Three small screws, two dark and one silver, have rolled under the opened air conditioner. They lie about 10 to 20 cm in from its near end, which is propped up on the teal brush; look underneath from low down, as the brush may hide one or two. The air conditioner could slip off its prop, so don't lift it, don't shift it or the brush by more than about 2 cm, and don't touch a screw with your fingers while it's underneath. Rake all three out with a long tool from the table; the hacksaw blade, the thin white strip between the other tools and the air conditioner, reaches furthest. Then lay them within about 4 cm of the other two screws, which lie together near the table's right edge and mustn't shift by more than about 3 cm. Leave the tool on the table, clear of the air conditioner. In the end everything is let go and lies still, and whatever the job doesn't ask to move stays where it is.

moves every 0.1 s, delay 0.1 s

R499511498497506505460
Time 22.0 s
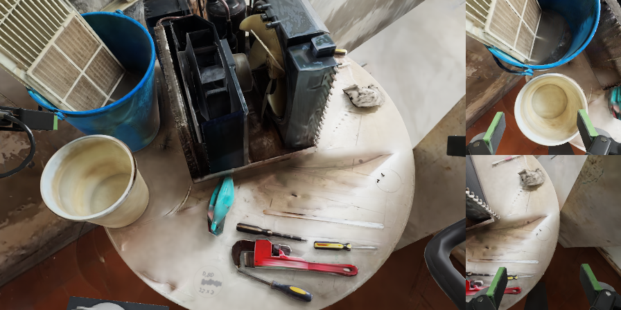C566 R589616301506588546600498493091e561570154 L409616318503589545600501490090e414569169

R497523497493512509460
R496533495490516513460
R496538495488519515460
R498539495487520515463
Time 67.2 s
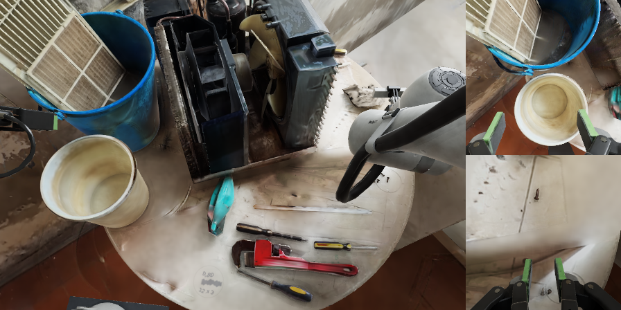C566 R585700339500600510600500499033e570553255 L409616318503589545600501490090e414569169

R496506539496502500500
R496505538496502500500
R496504535497502500500
R496503531497502500500
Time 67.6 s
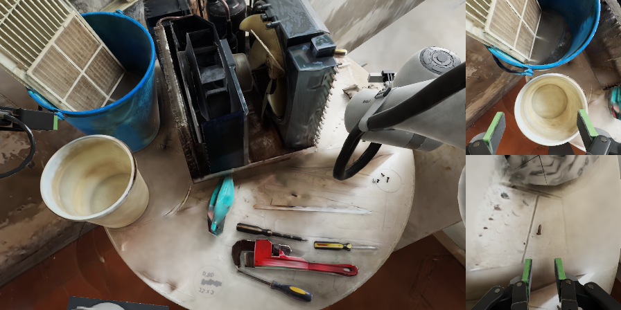C566 R585702351500600509600500499033e569557263 L409616318503589545600501490090e414569169

R496503526497502500500e501513517
R496502520497502500500e502511513
R497505512497501500500
R500507505497501500500
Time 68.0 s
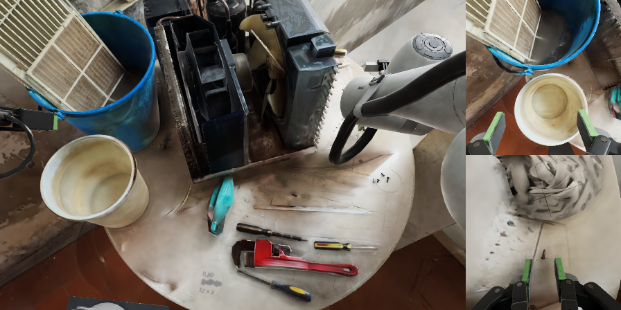C566 R583703359500600509600500499033e569561267 L409616318503589545600501490090e414569169

R502509500497501499500
R502507498497501499500
R501506498497501499500
R501505499
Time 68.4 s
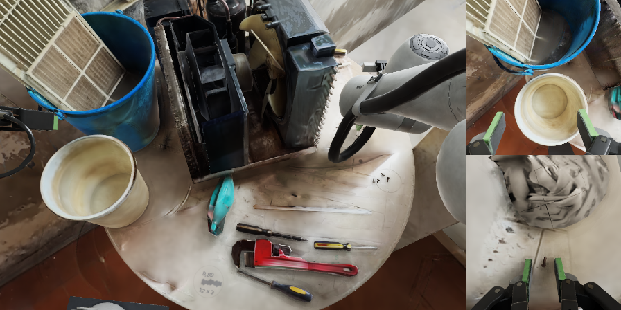C566 R583705360499600508600501498033e570563270 L409616318503589545600501490090e414569169

R501504499
R501504499
R501503499
R501502499
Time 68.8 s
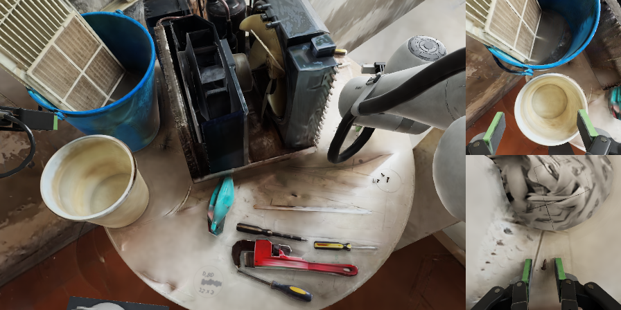C566 R584707360499600508600501498033e570564271 L409616318503589545600501490090e414569169

hold
hold
hold
hold
hold
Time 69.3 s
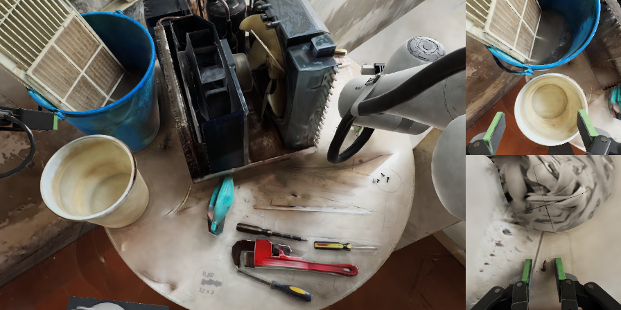C566 R584708360499600507600501498033e570564271 L409616318503589545600501490090e414569169

hold
R500499498
R500499498
R500499498
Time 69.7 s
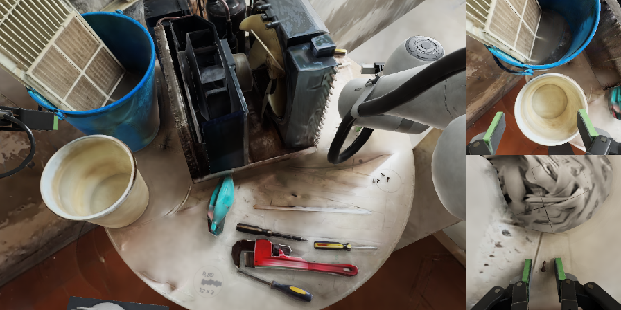C566 R584708360500600507600500497033e570564271 L409616318503589545600501490090e414569169

hold
hold
hold
hold
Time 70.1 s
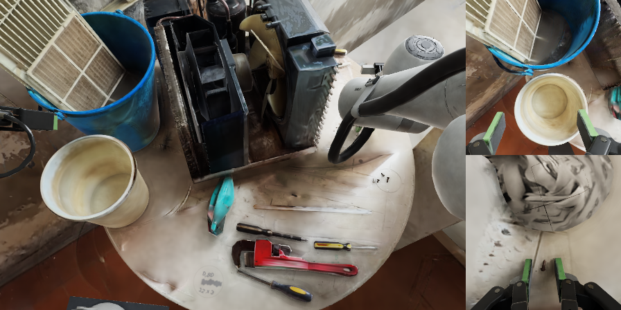C566 R584708360500600506600500497033e570564271 L409616318503589545600501490090e414569169

R500499500500500500468
R500499500500500500468
R500499500500500500471
R500499499500500500481
